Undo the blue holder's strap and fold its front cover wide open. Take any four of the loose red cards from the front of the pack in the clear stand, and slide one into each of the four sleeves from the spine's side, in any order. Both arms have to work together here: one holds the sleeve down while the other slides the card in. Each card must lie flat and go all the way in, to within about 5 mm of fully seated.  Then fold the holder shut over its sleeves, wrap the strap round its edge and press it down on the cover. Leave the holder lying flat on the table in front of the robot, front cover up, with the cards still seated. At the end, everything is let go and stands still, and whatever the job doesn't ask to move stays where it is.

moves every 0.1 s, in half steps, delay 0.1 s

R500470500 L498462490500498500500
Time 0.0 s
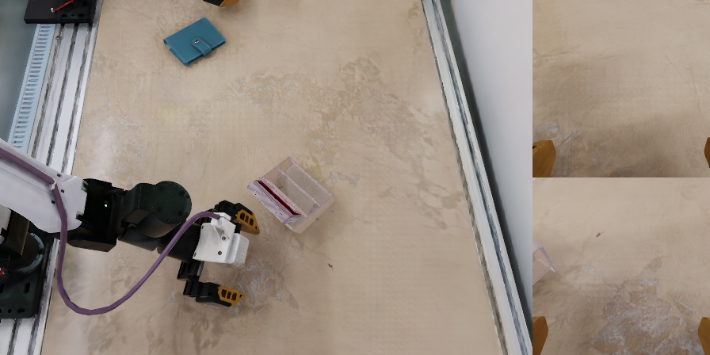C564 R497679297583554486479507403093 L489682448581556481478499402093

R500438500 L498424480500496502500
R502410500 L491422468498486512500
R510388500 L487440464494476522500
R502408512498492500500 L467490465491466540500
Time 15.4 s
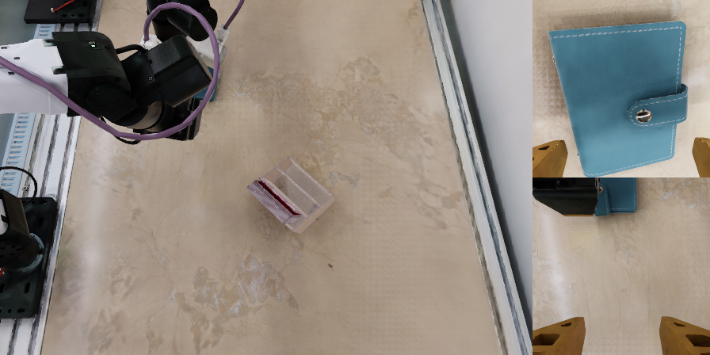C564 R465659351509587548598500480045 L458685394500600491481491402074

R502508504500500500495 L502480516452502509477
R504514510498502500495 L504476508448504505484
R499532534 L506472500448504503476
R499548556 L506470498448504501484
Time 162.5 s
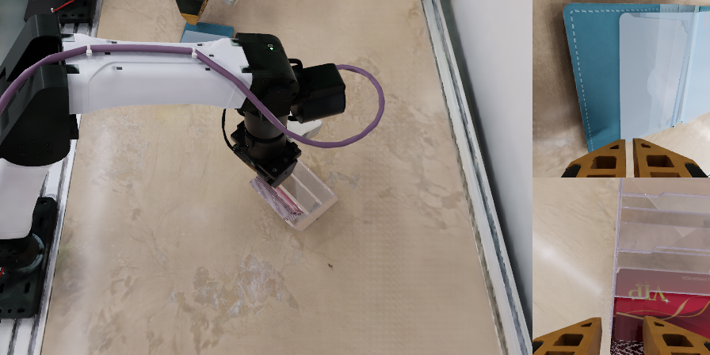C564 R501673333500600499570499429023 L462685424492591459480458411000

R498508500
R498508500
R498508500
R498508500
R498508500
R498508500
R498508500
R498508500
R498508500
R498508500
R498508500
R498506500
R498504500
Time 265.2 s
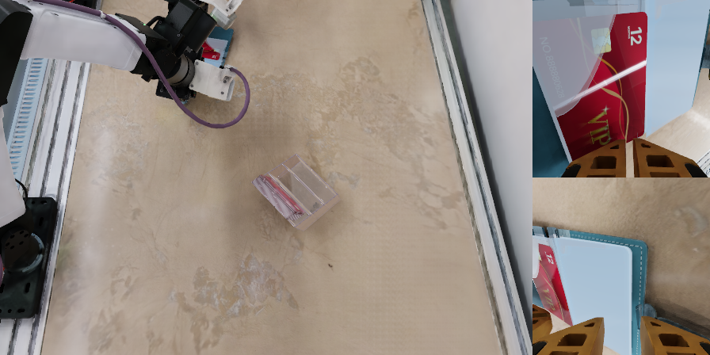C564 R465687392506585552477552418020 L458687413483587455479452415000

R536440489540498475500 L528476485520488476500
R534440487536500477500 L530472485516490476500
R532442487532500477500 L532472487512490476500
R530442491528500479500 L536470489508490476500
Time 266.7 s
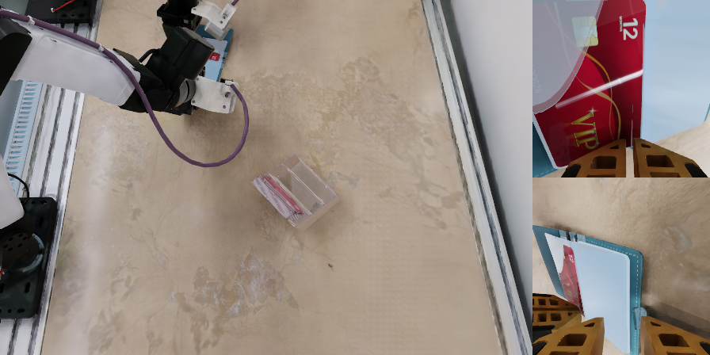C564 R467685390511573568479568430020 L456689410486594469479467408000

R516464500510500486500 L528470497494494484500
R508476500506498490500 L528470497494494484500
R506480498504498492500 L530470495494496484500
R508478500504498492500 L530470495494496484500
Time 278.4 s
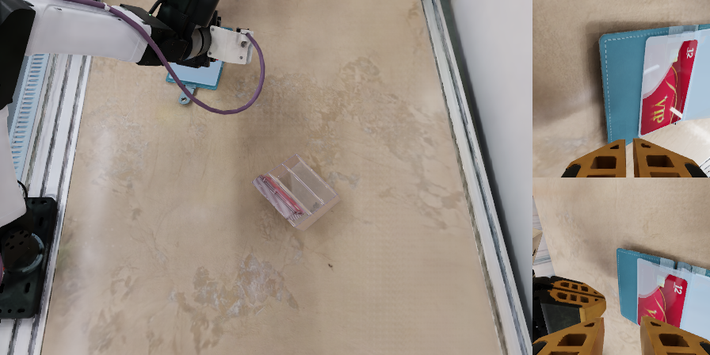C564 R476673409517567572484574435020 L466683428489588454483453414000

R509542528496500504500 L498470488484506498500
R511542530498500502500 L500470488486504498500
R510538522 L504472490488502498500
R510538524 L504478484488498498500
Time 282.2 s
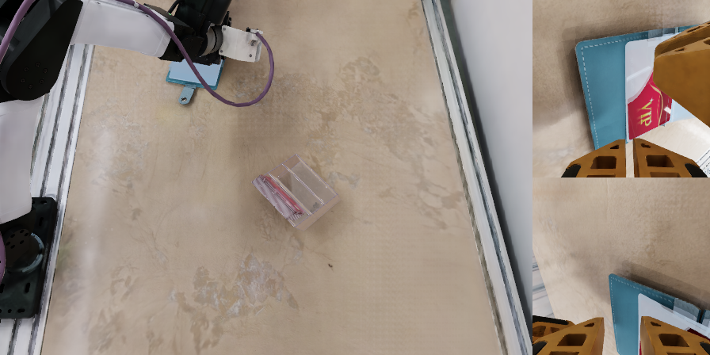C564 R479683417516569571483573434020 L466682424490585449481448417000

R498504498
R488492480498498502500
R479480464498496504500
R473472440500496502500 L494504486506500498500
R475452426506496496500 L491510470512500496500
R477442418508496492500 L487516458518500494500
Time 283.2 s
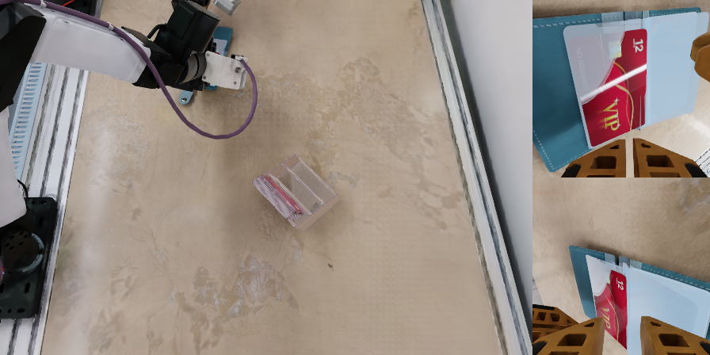C564 R472683400516571569481570432020 L461682415488588454480452414000

R491480464508492494500 L506526478520496488500
R494476474510494494500 L508526484518494488500
R494472482510492492500 L510524490518494488500
R496474484510494494500 L510524490516494488500
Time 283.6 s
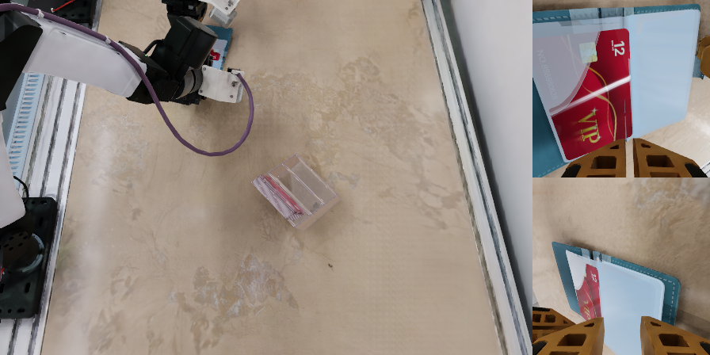C564 R471685395515571568481570431020 L459684410489591460479458412000

R496474484510494494500 L512522492516496490500
R498474484510494494500 L512522494514496490500
R496474486510494494500 L512522494514498490500
R498470490508494494500 L514522498512498490500
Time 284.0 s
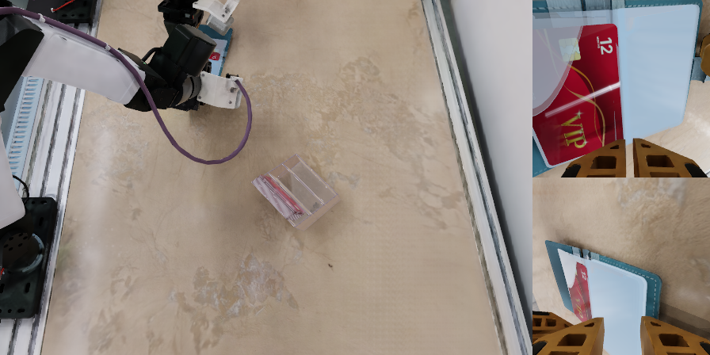C564 R470686393515571569481571432020 L458685408489593464480462410000

R498470492508494494500 L516520502510498490500
R498474492506496496500 L518516504508498490500
R498478492504498498500 L516512504506500492500
R500478490 L516512504506500492500
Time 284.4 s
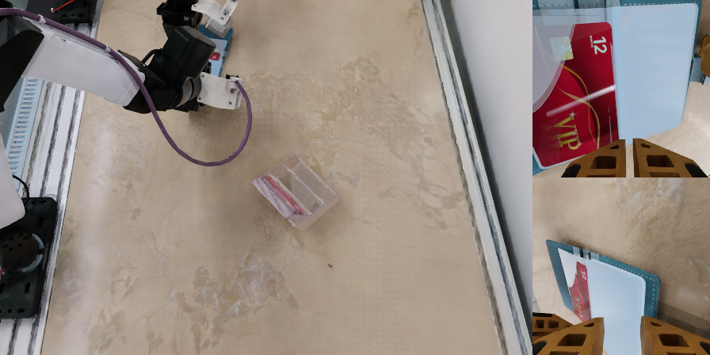C564 R470686393516570569482571432020 L458685407490593465481463409000

R498476492 L516512504506500492500
R498476492 L518512502504502490500
R500478490 L518512502504502490500
R500476490 L518512502506500490500
R498476492 L518512502506500492500
R498478492 L518512502504500490500
R498478490 L518512502504500490500
R498476492 L518512502504502490500
R500478492 L518512504506502492500
R498478492 L516512504506500492500
R500476492 L518512502506500490500
R498476492 L518512502504500490500
R498476492 L518512502504500490500
R500476490 L518512504506502490500
R500476492 L516512504506502492500
R498476492 L518512504506500492500
R498476492 L518512502504500490500
R500478490 L518512502504500490500
R498476492 L518512502504500490500
R498476492 L518512504506502492500
R500478490 L516512504506502492500
R500476490 L518512502506500490500
R498478492 L518512502504500490500
R500476492 L518512502504500490500
R500478494 L518522502506500492500
R502478494 L516530502506500492500
R502478496 L516530502506500492500
R504476498506498496500 L514536504506500492500
R506476500506498496500 L510542504506500494500
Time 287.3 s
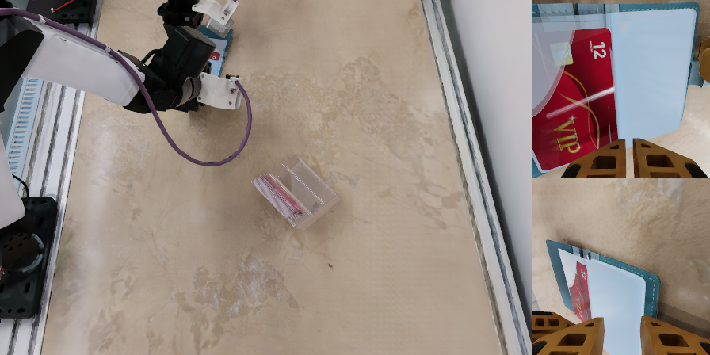C564 R470686393516570569482571432020 L458686407491593464480463409000

R506476500506500496500 L510544506508500496500
R506476500506500496500 L510546504508500496500
R506476500506500496500 L510542504508500496500
R506478498 L510536506508500496500
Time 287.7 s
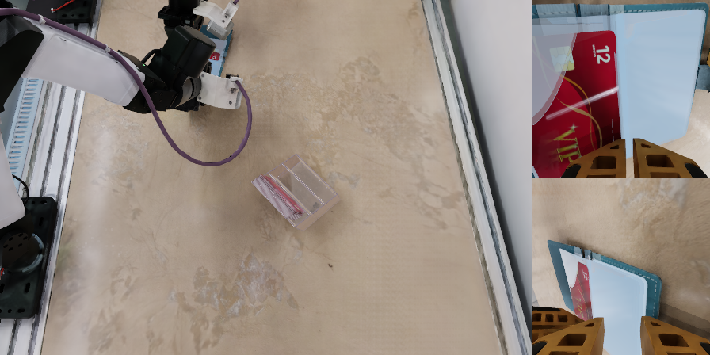C564 R470686393516570570482571432020 L458688407491593464480463409000

R502480496504498498500 L510528506508502496500
R498482492 L510524506508502496500
R498482492 L510524506508502496500
R498482492 L510524506506502494500
R498482492 L512524506506502494500
R498482492 L512524506506502494500
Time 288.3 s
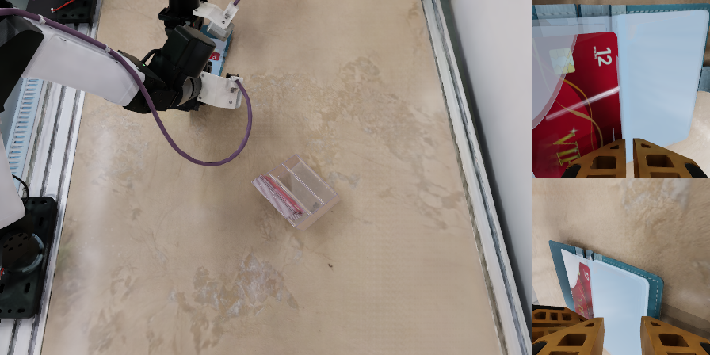C564 R470686393516570570482572433020 L458688407492593464480463409000

R496484494 L510524506508502496500
R494492496 L510524506508502496500
R494500498 L510524506508502494500
R492504498 L512524506506502494500
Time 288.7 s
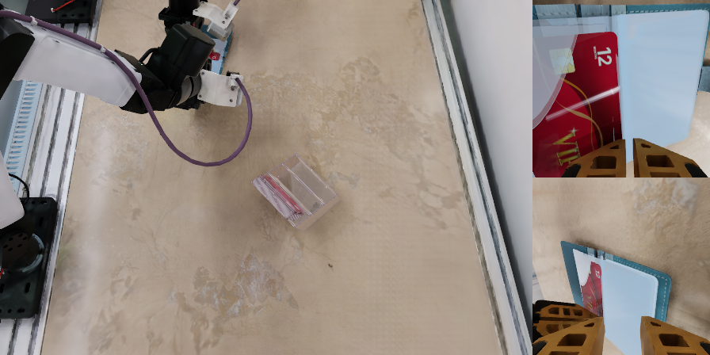C564 R471683392517568571483573434020 L458688407492593464480463409000

R494504498 L512524506506502494500
R494504498 L510524506508502494500
R494504498 L510524506508502496500
R494504498 L510524506508502496500
R494504498 L510524506506502494500
R494504498 L512524506506502494500
R494504498 L512524506506502494500
R496504496 L510524506508502496500
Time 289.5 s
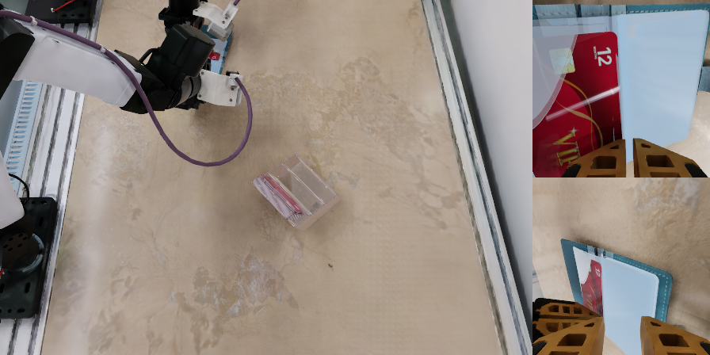C564 R471683392517568572484573434020 L458688407492593464480463409000

R496504496 L510524506508502496500
R498504498 L510524506508502494500
R498502498 L512524506506502494500
L512524506506502494500
L510524506506502494500
L510524506508502496500
L510524506508502496500
L510524506508502496500
L512524506506502494500
L512530506506502494500
L514536508506502494500
L512542510506502494500
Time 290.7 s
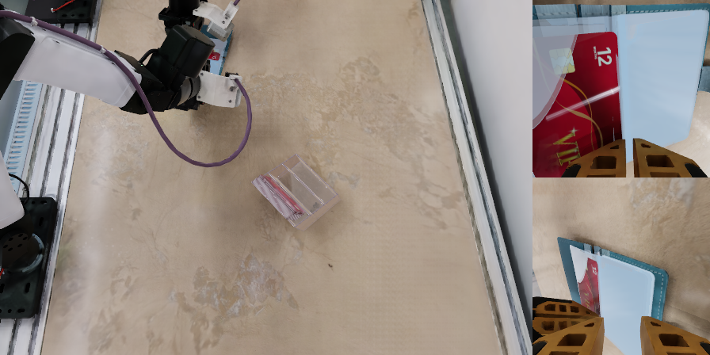C564 R470683392516568571483573434020 L458688407492593464480463409000

L512542510506502496500
L510538510508504496500
L508534508508504496500
L508530508508502496500
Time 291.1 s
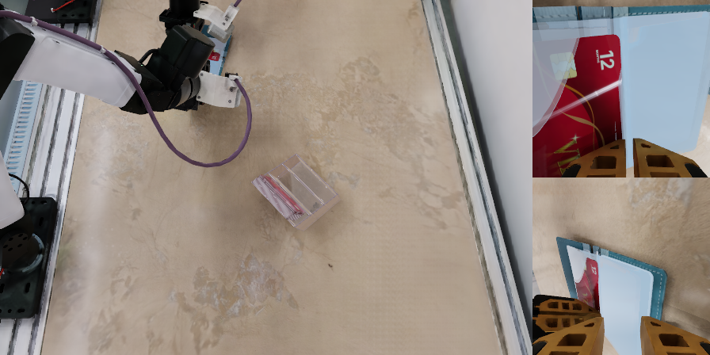C564 R470684392516569571483573433020 L459689407492593464480463409000

L510528508508502496500
L510528510508502496500
L510528510508502496500
L510528510508502496500
L510528508508502496500
L510528508508502496500
L510526510508502496500
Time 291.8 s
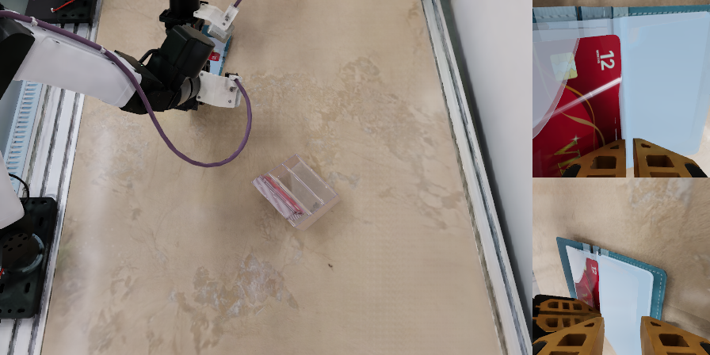C564 R470684392516569571483573433020 L459689407492593464480463409000

L510526510508502496500
L510526510508502496500
L510526510508502496500
L510526510508502496500
L510526510508502496500
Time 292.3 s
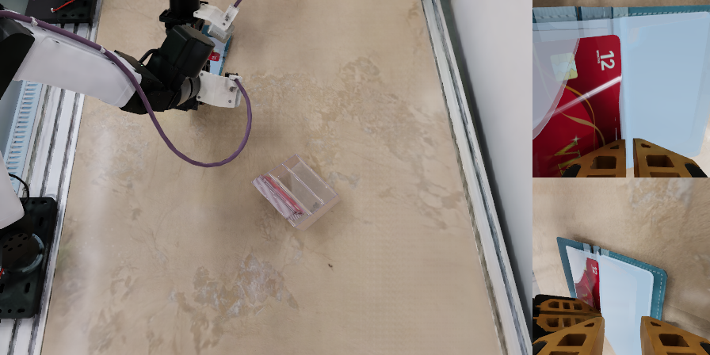C564 R470683392516569571483573433020 L459689406492593464480463409000

L508526508508502498500
L508524510508500498500
L508524510508500498500
L508524510508500498500
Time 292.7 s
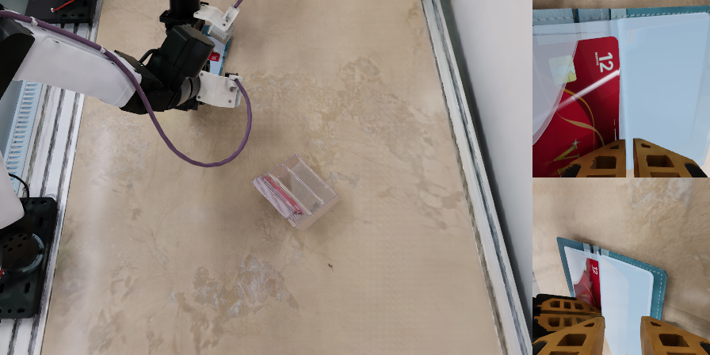C564 R470684392516569571483573433020 L459690406492593463480462410000

R502498506498500502500 L506524508508500498500
R504496512 L506524508508500498500
R506496514496502502500 L508524510508500498500
R508494516 L508524510508500498500
R506498512 L508524510508500498500
R504500508500502500500 L508524510508500498500
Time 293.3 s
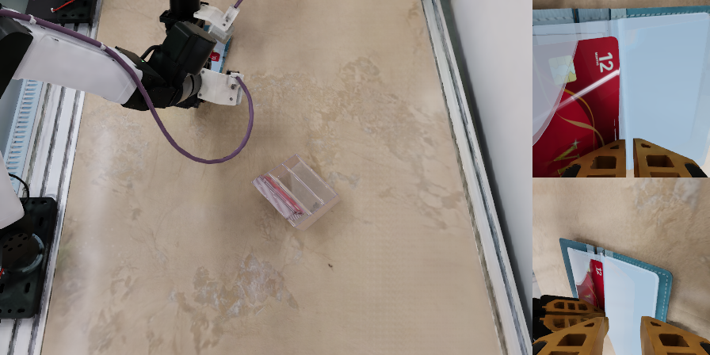C564 R471683392515569571483572433020 L459690406492593463480462410000

R504496508500500498500 L508524510508500498500
R504496508 L506524510508500498500
R504496508 L506524508508502498500
R504496510 L506524508508500498500
R504496508 L508524510508500498500
R504496508 L508524510508500498500
R504496508 L508524510508500498500
R504496508 L506524510508500498500
R504496508 L506524510508500498500
R504498508 L506524510508500498500
R502498508 L508524510508500498500
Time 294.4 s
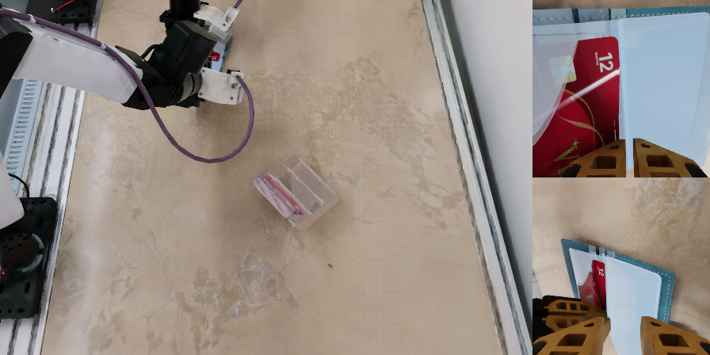C564 R471682393515569571483572433020 L459690406492593463480462410000

R502498506 L508524510508500498500
R502500506 L506524510508500498500
R502500506 L506524508508502498500
R502500506 L506524508508500498500
R502500506 L508524510508500498500
R502500506 L508524510508500498500
R502500506 L508524510508500498500
R500502504 L506524510508500498500
R500504502 L506524510508500498500
R500506500 L506524510508500498500
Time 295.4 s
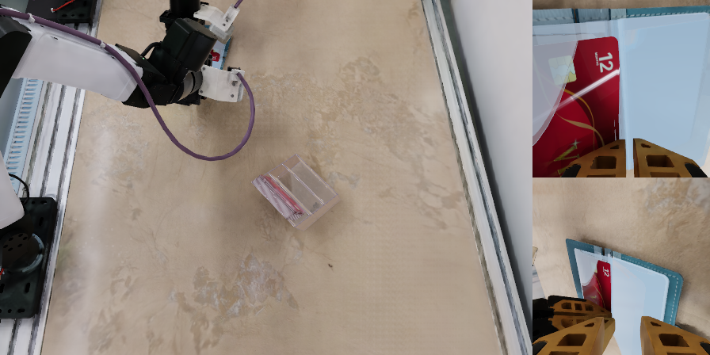C564 R471681393516568571484573433020 L459690406492593463480462410000

R500506500 L506524510508500498500
R500506500 L506524510508500498500
R500506500 L506524510508500498500
R500506500 L506524510508500498500
R500506500 L506524510508500498500
R502508510 L506524510508500498500
R506512516500502500500 L506524510508500498500
R508516520 L506524510508500498500
R510524516 L506524510508500498500
R512524514500506502500 L508524510508500498500
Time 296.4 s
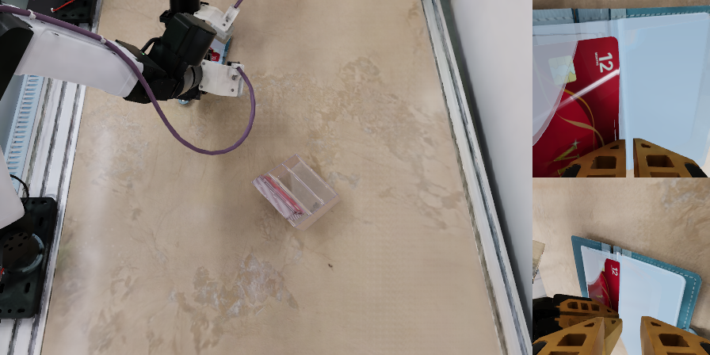C564 R471681396515568572485573434020 L459690406492593463480462410000

R514520512500506500500 L506524510508500498500
R510520508500506500500 L506524510508500498500
R508520504498506502500 L506524510508500498500
R504520498498506504500 L506524510508500498500
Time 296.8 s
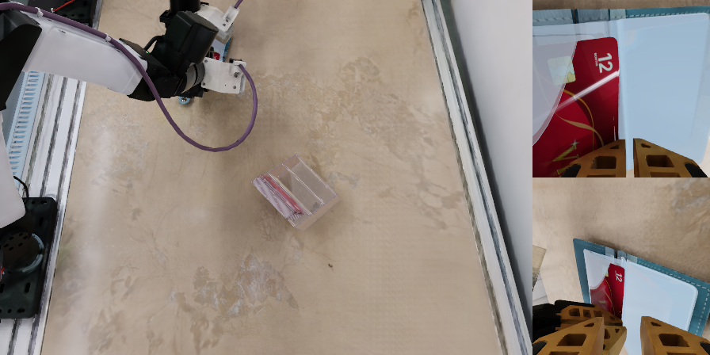C564 R472681398515567572486574434020 L459690406492593463480462410000

R500522494496504504500 L506524510508500498500
R500522494496504504500 L506524510508500498500
R500522494496504504500 L506524510508500498500
R500522494496504506500 L506524510508500498500
R500522494498504506500 L506524510508500498500
R500522494498504504500 L506524510508500498500
R500522494496504504500 L506524510508500498500
R500522494496504504500 L506524510508500498500
R500522494498504504500 L506524510508500498500
R500522494498504504500 L506524510508500498500
R500522494496504504500 L506524510508500498500
R500522494496504504500 L506524510508500498500
R500522494498504504500 L506524510508500498500
R500522494498504504500 L506524510508500498500
R500522494496504504500 L506524510508500498500
R500522494496504504500 L506524510508500498500
R500522494498504504500 L506524510508500498500
R500522494498504504500 L506524510508500498500
R500522494496504504500 L506524510508500498500
R500522494496504504500 L506524510508500498500
R500522494496504504500 L506524510508500498500
R500522494496504504500 L506524510508500498500
R500522494498504504500 L506524512508500498500
R500518494 L506524512508500498500
R500512496 L506524512510500498500
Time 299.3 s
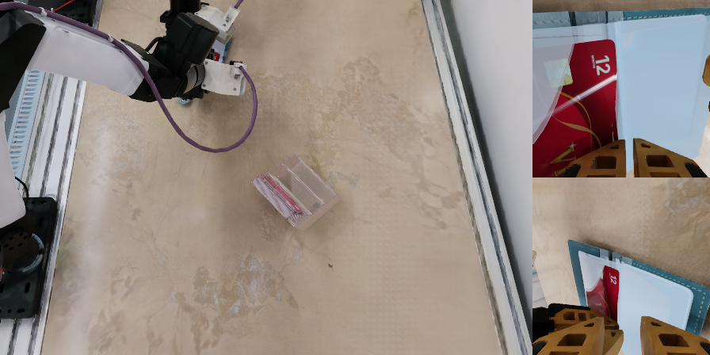C564 R472683398515568572485573434020 L459690406492592463479462410000

R500508496 L504524512510500498500
R500508496 L504524512510500498500
R496508486 L506524512510500498500
R492506480498500502500 L506524512510500498500
R490506474 L506524514510500498500
R489506470 L506524514510500498500
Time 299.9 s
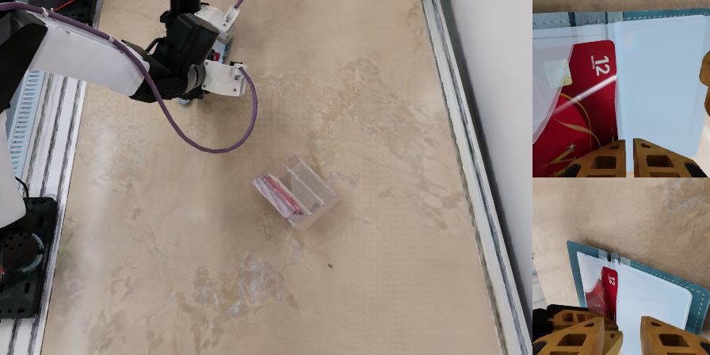C564 R472683398515568572484573434020 L459690406492592463479462410000

R485504466 L506524514510500498500
R485498468498498504500 L506524514510500498500
R489492472 L506524514510500498500
R492490478 L504524514510500498500
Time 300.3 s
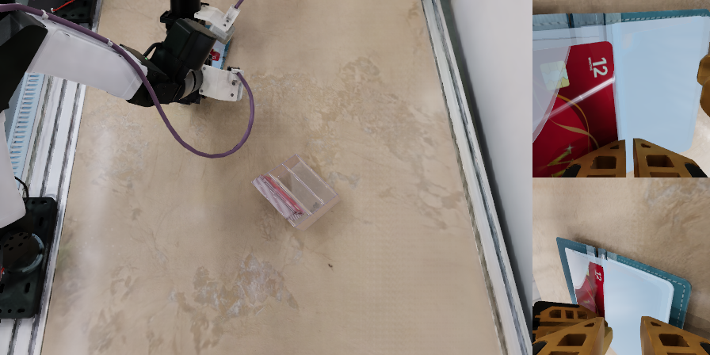C564 R470685396515569571483572433020 L459689406492592462479461410000

R496490480500500500500 L504524514510500498500
R500490484 L504524514510500498500
R500490484 L504524514510500498500
R500488484 L504524514510500498500
R498488484 L504524514510500498500
R498488484 L504524514510500498500
R498488484 L504524514510500498500
R498488484 L504524514510500498500
R498488484 L504524514510500498500
R498490486 L504524514510500498500
R496492492 L504524514510500498500
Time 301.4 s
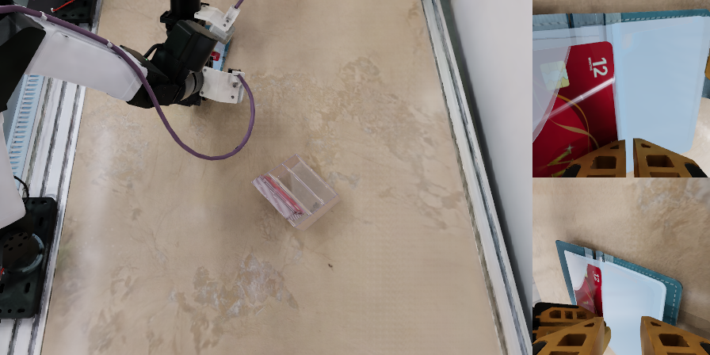C564 R471684395515569570482572433020 L459690406492592462479461410000

R496494498 L504524514510500498500
R494496500 L504524514510500498500
R496496500 L504524514510500498500
R496494500 L504522514510500498500
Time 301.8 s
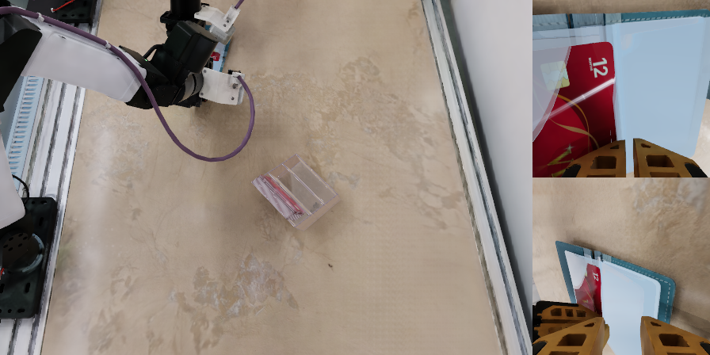C564 R471684394515570570482572433020 L459690406492592462479461410000

R496494502 L504522514510500498500
R496494502 L504522514510500498500
R496494502 L504522514510500498500
R496494502 L504522514510500498500
R496494502 L504522514510500498500
R496494502 L504522514510500498500
R498494502 L504524514510500498500
R498494502 L504522514510500498500
R498496502 L504522514510500498500
L504522514510500498500
